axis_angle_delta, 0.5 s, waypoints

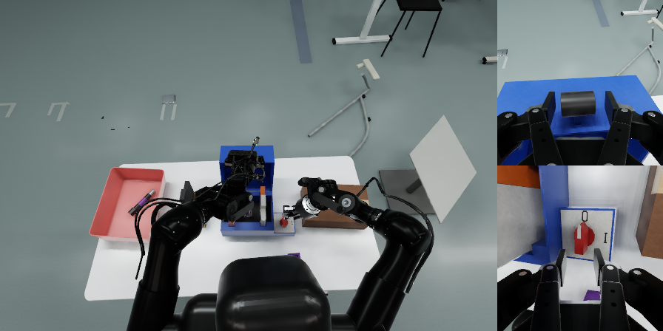R 380 -160 127, 7 31 -95, -3 -95 -31, 33. L 581 -1 270, 82 -13 -55, -13 -99 4, 57. Camera 32 2 1157, 49 -1 -87, -3 -100 -1

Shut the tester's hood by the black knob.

right gripper: 3.2
left position: 0.2 0.1 -0.4; rotation: -0.80 0.58 0.12 1.3; gripper: 3.3
